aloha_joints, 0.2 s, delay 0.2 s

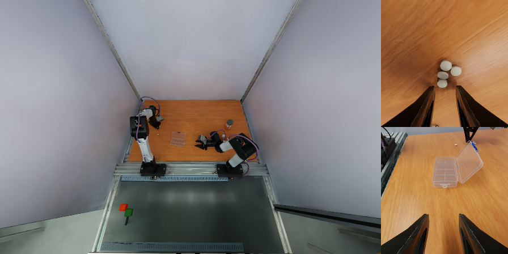R joints 32 92 16 41 -43 -25, 202 -44 60, 15 90 -42, 98 -17 -2, 36. L joints 5 122 86 -55 0 40, 387 338 20, -2 1 -100, -57 -82 1, 26. Camera -162 6 967, 50 0 -86, 0 -100 0
[0.090, 2.129, 1.498, -0.957, -0.002, 0.694, 0.28, 0.561, 1.609, 0.281, 0.716, -0.747, -0.433, 0.39]

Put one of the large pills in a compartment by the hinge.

[0.092, 2.130, 1.520, -0.956, 0.001, 0.697, 0.27, 0.560, 1.609, 0.281, 0.716, -0.747, -0.433, 0.39]
